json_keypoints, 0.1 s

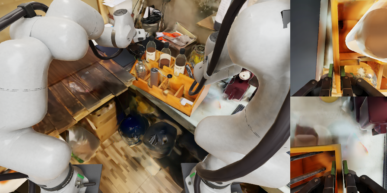R 473 -399 52, 29 -24 -93, -64 -76 0, 12. L 695 4 41, 24 -21 -95, -64 -77 1, 12. Camera -202 -32 683, 66 -1 -75, -1 -100 0
{"right": {"points": [438.8, -369.6, 163.7, 483.5, -386.2, 52.4, 462.7, -410.9, 52.4]}, "left": {"points": [665.9, 29.3, 154.8, 684.9, -8.2, 41.3, 705.3, 16.5, 41.0]}}

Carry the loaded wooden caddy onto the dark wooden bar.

{"right": {"points": [441.0, -370.0, 194.7, 483.4, -393.3, 84.4, 470.2, -408.5, 84.3]}, "left": {"points": [677.8, 23.0, 192.6, 702.1, -11.6, 79.8, 715.2, 3.7, 79.7]}}
